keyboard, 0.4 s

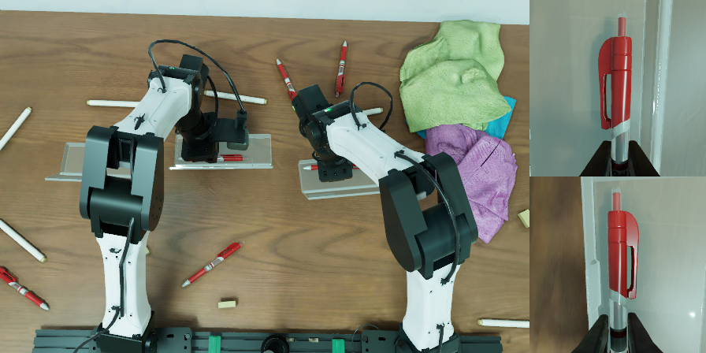R 173 909 334, 26 96 10, 9 8 -99, 11. L -94 910 351, 24 96 -16, 1 -17 -99, 11. Camera 930, 2 95 32, 100 -2 0

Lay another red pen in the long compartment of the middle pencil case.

R> a2 r16 w4 i2 q1 j1 z15 L> d1 r17 w5 i2 z15
